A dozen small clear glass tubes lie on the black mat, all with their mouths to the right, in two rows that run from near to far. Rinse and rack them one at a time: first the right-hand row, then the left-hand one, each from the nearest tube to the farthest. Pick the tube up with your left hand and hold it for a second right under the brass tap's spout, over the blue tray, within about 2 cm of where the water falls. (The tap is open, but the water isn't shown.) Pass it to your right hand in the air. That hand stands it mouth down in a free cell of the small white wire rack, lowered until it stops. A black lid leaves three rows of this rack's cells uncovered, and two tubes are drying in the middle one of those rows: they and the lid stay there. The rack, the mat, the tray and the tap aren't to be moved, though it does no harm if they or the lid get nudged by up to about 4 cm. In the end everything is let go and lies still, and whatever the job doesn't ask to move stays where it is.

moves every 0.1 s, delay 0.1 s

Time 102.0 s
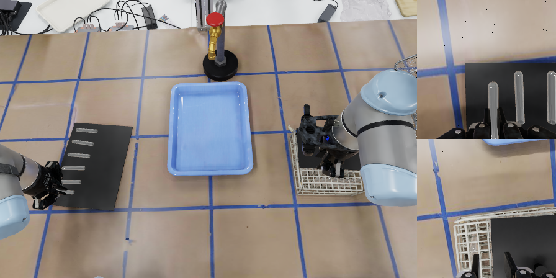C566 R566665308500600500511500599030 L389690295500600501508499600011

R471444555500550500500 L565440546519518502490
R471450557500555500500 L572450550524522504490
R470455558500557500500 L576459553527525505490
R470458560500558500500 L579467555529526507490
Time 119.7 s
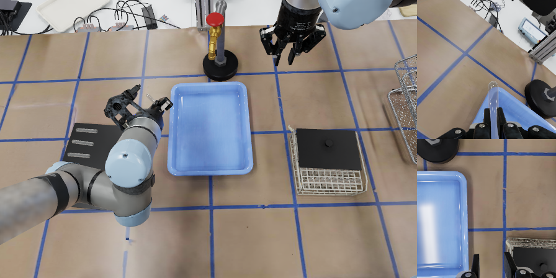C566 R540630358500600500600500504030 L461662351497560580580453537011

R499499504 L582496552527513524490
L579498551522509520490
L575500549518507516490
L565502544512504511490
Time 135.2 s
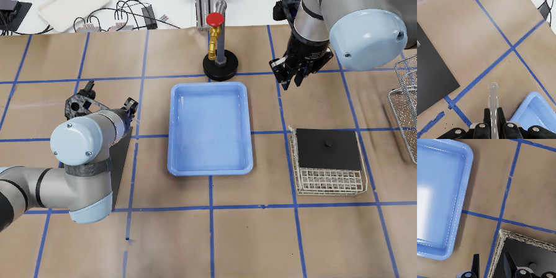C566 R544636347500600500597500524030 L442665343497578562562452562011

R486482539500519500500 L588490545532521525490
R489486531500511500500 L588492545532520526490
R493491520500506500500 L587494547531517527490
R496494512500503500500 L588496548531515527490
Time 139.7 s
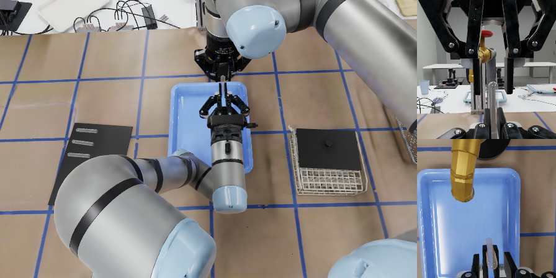C566 R505645357500600500600500503030 L505652358497500600600500503011

hold
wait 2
R500499500500500500470
R500499500500500500470
R500499500500500500470
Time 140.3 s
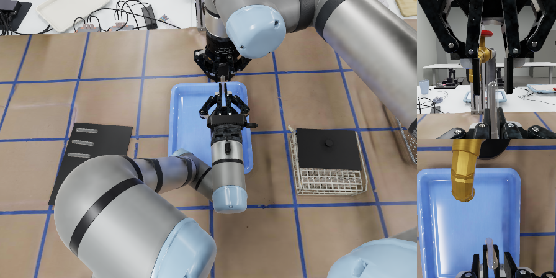C566 R505645357500600500600500503030 L505652358497500600600500503011

hold
R500500500500500500481
R500500500500500500490
R500500500500500500490
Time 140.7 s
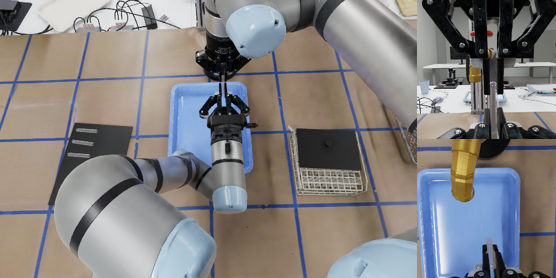C566 R505645357500600500600500503010 L505652358497500600600500503011

R500500500500500500490 L500500499500500500520
L500500499500500500520
L500500499500500500520
L500500499500500500520
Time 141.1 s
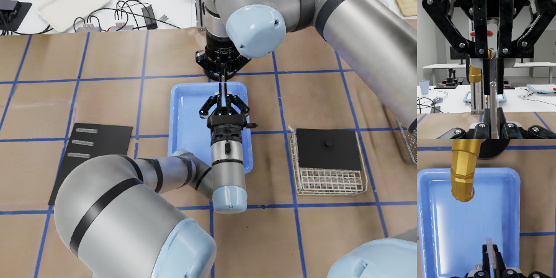C566 R505645357500600500600500503010 L505652358497500600600500503013

L500499499500500500516
hold
hold
hold
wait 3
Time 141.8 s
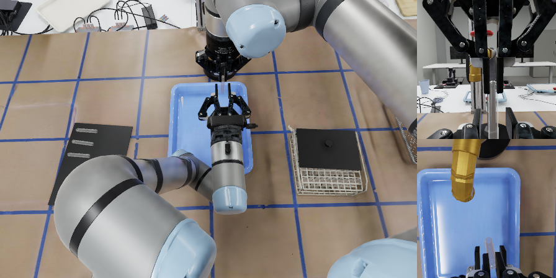C566 R505645357500600500600500503010 L505652357497500600600500503031

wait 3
L500501494
L500501488
L491501472499500499500
L483500458499500498500
R506500499 L460502457493500492500
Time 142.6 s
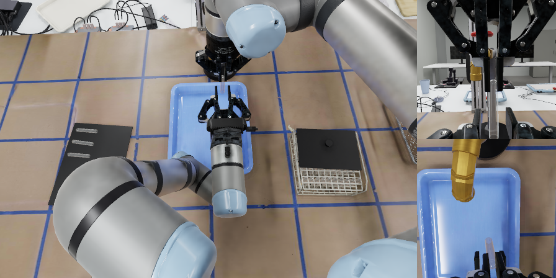C566 R505645357500600500600500503010 L505652354497501600600500503031

R513500499 L440504461488499487500
R531500495 L426508469480498480500
R547499491 L418511476474496474500
R565500478 L416515480469493470500
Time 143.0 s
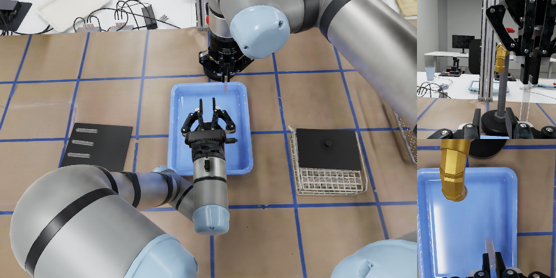C566 R508645357500600500600500503010 L492653345497510599600491504031

R578501466 L416517481466491468500
R583502450500501500490 L417519482464488467500
R584502437500502500490 L417520482463486467500
R579503426501503500490 L418521481463483468500
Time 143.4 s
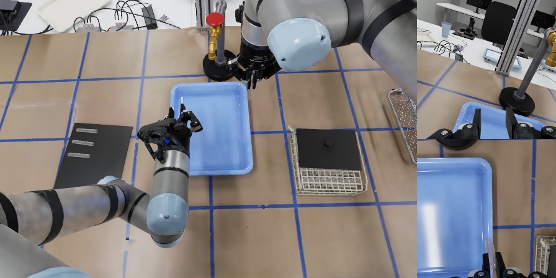C566 R525645350500600500600500503010 L472656342497537593594469515031

R575504418501504500490 L418521481463480469500
R569506412501504500490 L419521480463478471500
R565508408500504500490 L419521481463476472500
R561513409500504500490 L419521481463474474500
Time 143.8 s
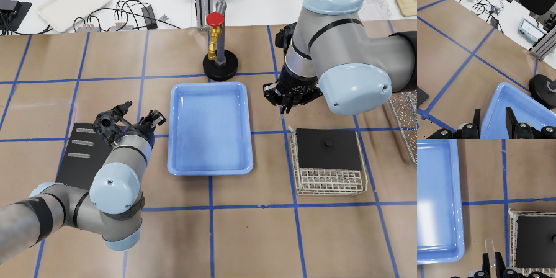C566 R544646331500600500600500500010 L452660338497564577579455541031

R558517412500503500490 L419521481464472476500
R552524421 L420521482464470478500
R547530429 L421522482464469481500
R539535443 L422524483464468483500
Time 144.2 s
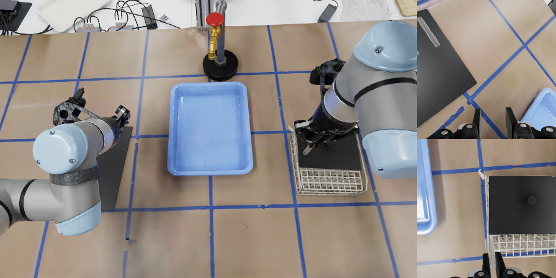C566 R559650310500600500600500497010 L433666334497585553558458570031

R532539455 L422526483463467486500
R524539468 L422530483465467489500
R518537478 L422535484466468491500
R512530487 L426541485472474494500
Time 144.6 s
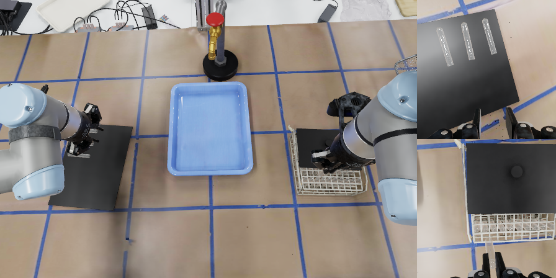C566 R567659298500600500600500497010 L414672330498597524531478592031

R507523493 L430546487477479496500
R504515496 L443547490484486498500
R502509498 L453547493490491499500
R501505499 L467539495494495499500
